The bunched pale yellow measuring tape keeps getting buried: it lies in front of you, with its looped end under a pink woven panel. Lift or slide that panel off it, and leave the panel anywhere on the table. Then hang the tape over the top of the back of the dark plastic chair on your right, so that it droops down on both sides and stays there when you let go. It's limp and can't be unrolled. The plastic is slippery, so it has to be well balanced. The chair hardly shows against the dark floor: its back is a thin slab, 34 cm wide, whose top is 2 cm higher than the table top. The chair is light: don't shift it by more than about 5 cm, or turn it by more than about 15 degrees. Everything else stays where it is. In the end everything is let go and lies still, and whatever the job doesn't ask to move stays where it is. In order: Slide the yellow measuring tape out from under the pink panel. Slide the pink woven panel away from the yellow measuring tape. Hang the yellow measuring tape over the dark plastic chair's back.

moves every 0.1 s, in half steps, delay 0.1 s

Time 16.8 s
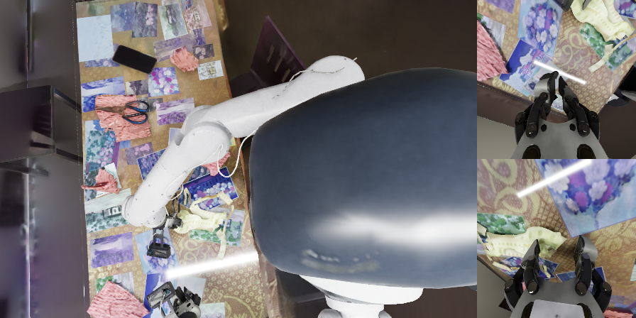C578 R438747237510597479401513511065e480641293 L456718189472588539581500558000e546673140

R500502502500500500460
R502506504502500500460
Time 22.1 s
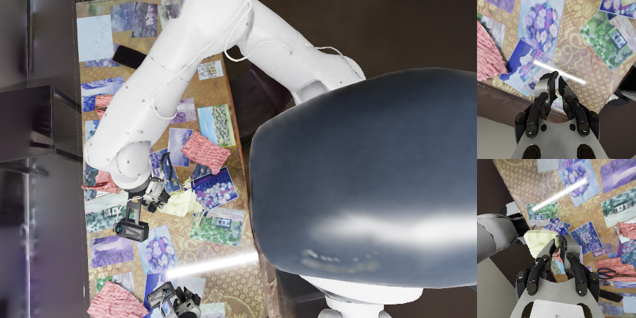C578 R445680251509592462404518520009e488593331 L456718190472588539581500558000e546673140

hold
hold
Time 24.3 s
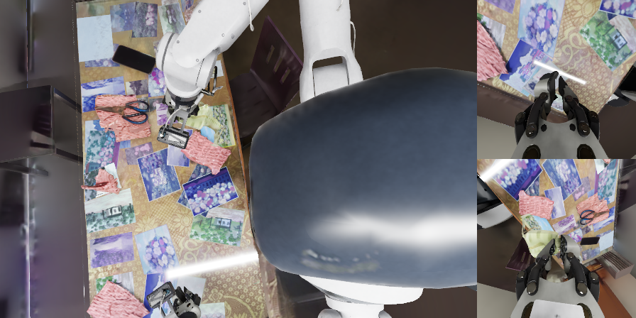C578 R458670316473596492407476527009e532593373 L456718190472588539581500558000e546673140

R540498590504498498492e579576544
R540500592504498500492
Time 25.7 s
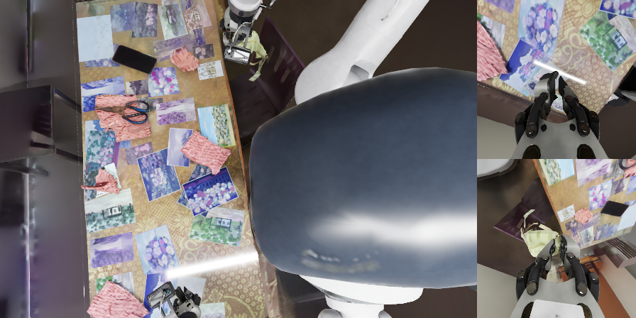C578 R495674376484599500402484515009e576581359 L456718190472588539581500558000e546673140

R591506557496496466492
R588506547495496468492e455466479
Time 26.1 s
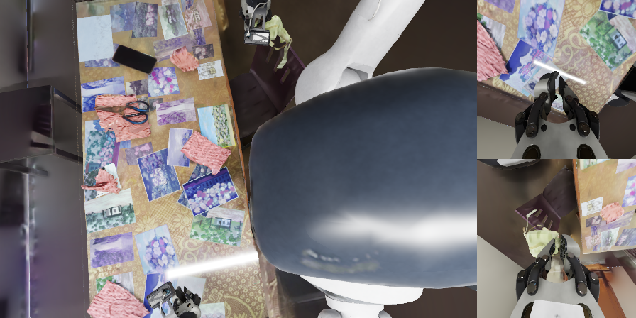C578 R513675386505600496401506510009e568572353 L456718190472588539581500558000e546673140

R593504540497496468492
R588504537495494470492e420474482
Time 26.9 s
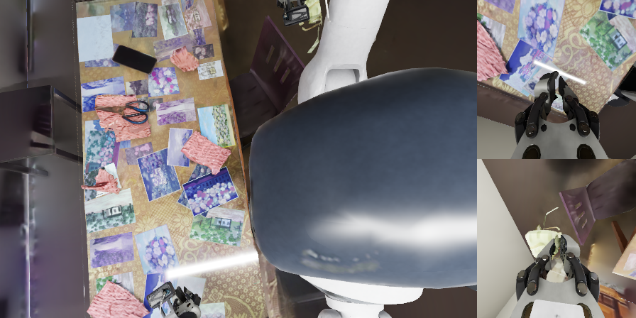C578 R547677403543590492410543496009e546569354 L456718190472588539581500558000e546673140

R579526542493488473492
R575536538491488471492
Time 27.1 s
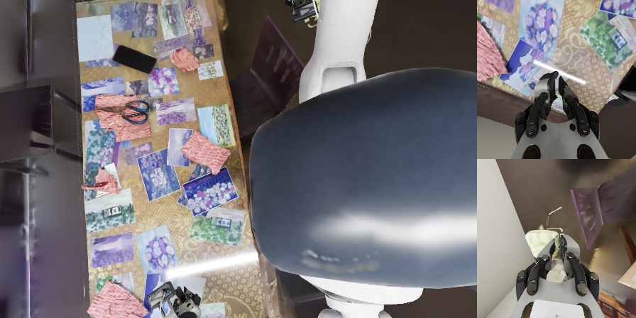C578 R555679407551586492414550490009e541572357 L456718190472588539581500558000e546673140

R559554528488490479492
R546568519487494487492
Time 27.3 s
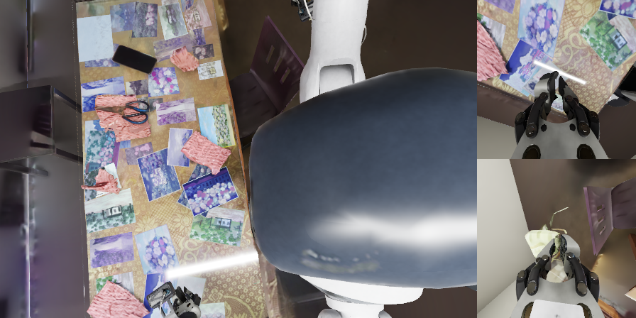C578 R561683411559581492419557485009e538577362 L456718190472588539581500558000e546673140

R531578511485498496492
R519582504486500498492
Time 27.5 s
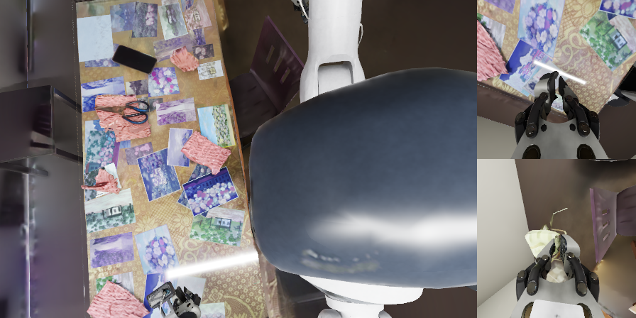C578 R565690413561578489421558480009e537583367 L456718190472588539581500558000e546673140

R510582499488498497492e476568541
R504584496488498499492e472570535
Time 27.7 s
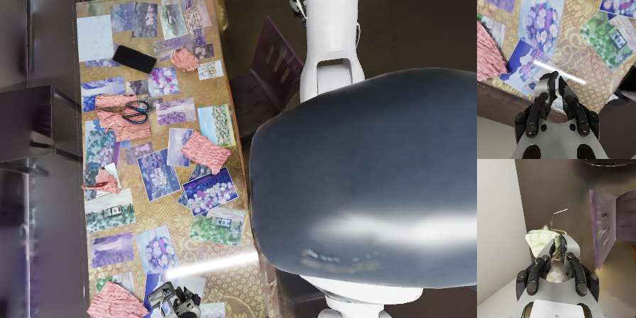C578 R566698413561578486421558477009e536589372 L456718190472588539581500558000e546673140

R506580497488498497492
R504582496486498498492
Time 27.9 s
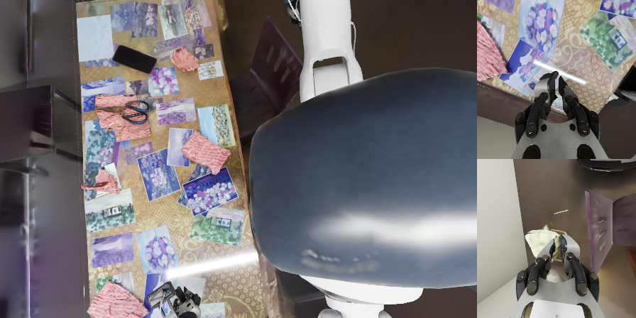C578 R566707413561577483422557474009e534596375 L456718190472588539581500558000e546673140

R484568484488496499492
R469552475492492501492
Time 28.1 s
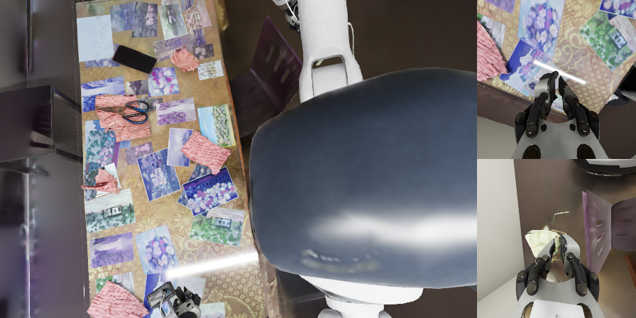C578 R565714413562576481422556471009e534602378 L456718190472588539581500558000e546673140

R457528470494490505492e484506498
R454514467496490504492e479492492
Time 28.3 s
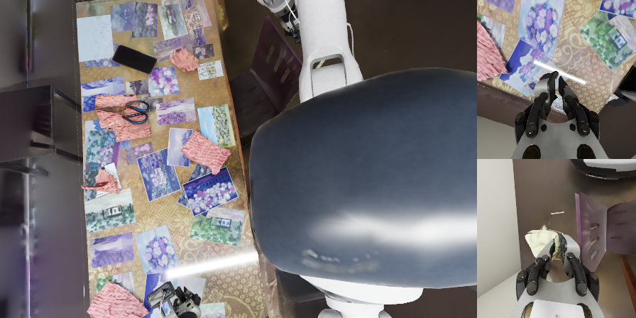C578 R561719410561576481422554467009e534605379 L456718190472588539581500558000e546673140

R455502471498490502492
R453502471498490502492
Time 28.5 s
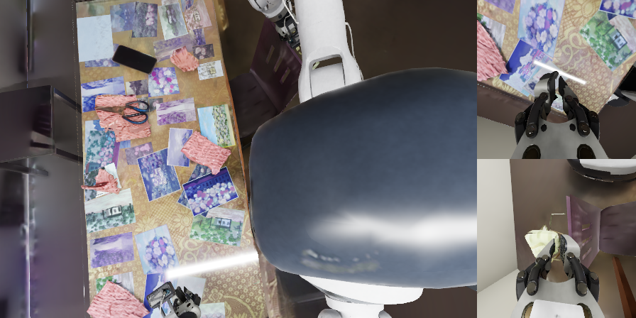C578 R556720407561577482423552464009e532604379 L456718190472588539581500558000e546673140

R474502485498494502492
R493500495
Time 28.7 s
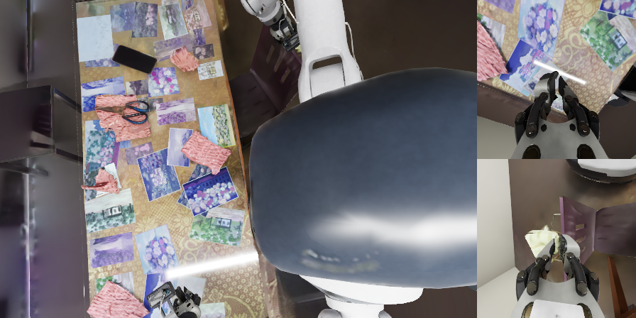C578 R552720404560578483423551461009e531604378 L456718190472588539581500558000e546673140

R504498500
hold
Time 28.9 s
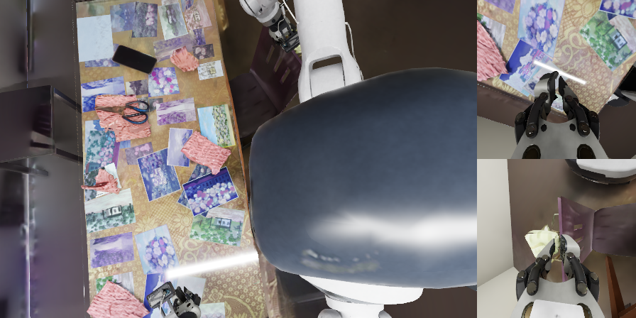C578 R551720404560578483423551461009e531604378 L456718190472588539581500558000e546673140

hold
hold
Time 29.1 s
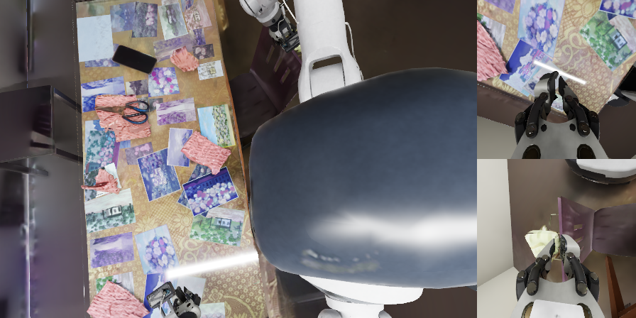C578 R551720404560578483423551461009e531603378 L456718190472588539581500558000e546673140

hold
hold
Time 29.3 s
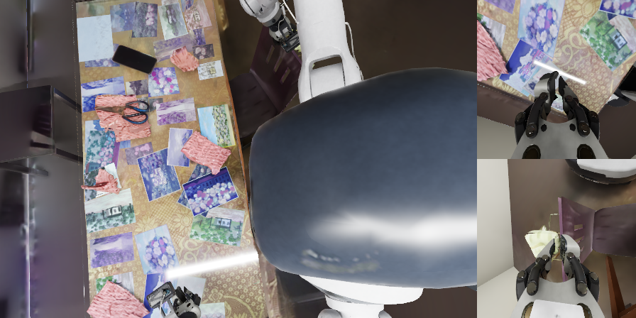C578 R551720404560578483423551461009e531603378 L456718190472588539581500558000e546673140

hold
hold
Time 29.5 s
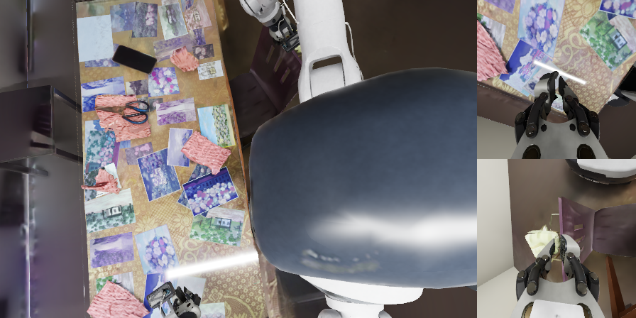C578 R552720404560578483423551461009e531603378 L456718190472588539581500558000e546673140

hold
hold
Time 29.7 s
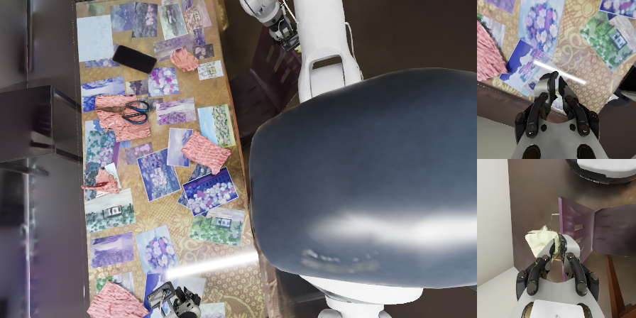C578 R552720404560578483423551461009e531603378 L456718190472588539581500558000e546673140

hold
R488510497504498498492
R475522495508494497492
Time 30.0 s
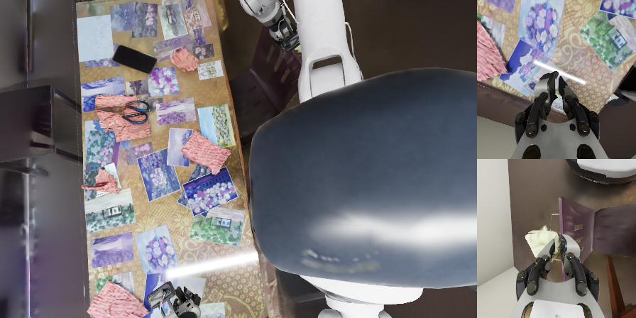C578 R551720404561578484424552461009e531604378 L456718190472588539581500558000e546673140

R468532487506492499492
R472534487504494498492
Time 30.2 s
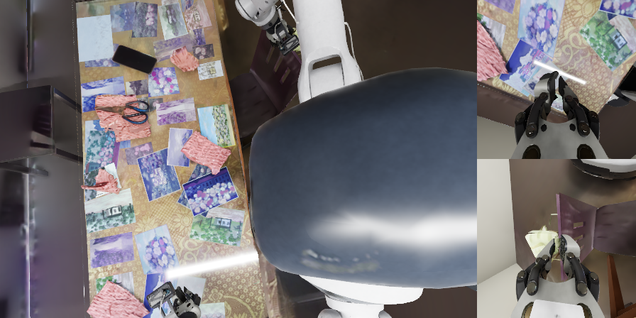C578 R549723404562578488425554461009e531605379 L456718190472588539581500558000e546673140

R483538490506496495492
R491540495507496493492
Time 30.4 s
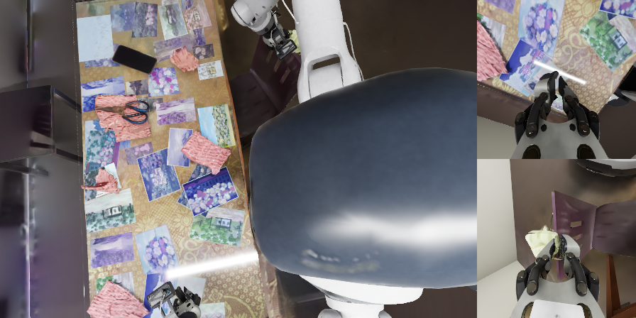C578 R546726403563577491427556461009e531608379 L456718190472588539581500558000e546673140

R499540494507494493492e485536506
R501540494507494493492e480536502
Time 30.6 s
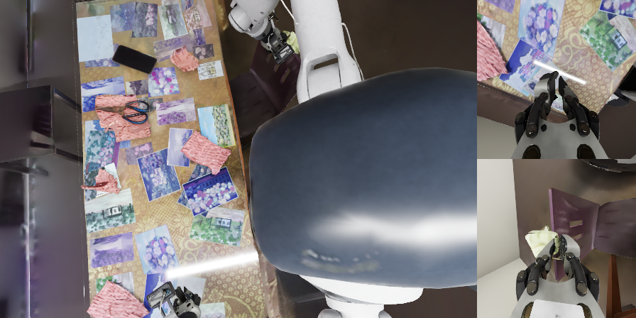C578 R546730403565576495429559462009e530612380 L456718190472588539581500558000e546673140

R503536494509494491492
R499536492509494491492
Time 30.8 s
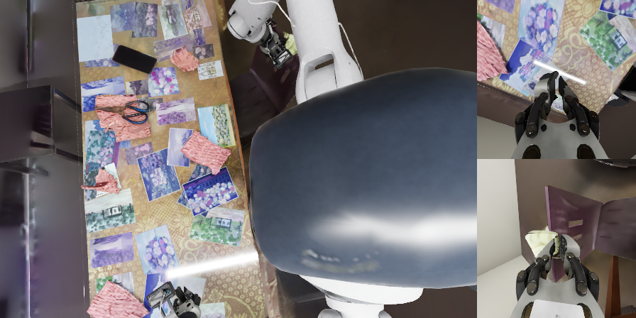C578 R546733403568574499431562462009e528615381 L456718190472588539581500558000e546673140

R493530487509496489492
R491526487511496489492e459534490
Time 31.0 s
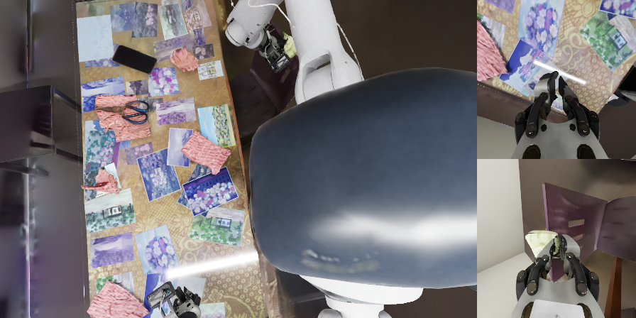C578 R545736402570571504435566463009e528619381 L456718190472588539581500558000e546673140

R490526485509494489492e442528482
R493520493510490485492
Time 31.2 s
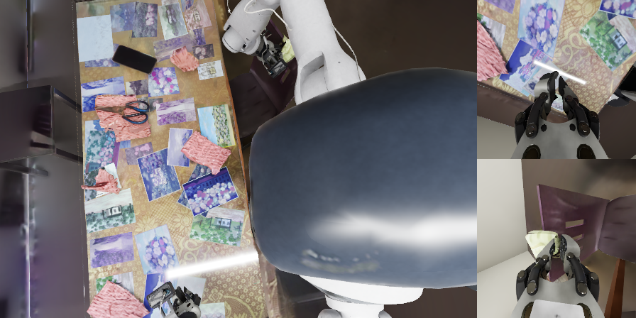C578 R544739400572569506437570465009e524623380 L456718190472588539581500558000e546673140

R491522491511494487492
R491524491511494489492
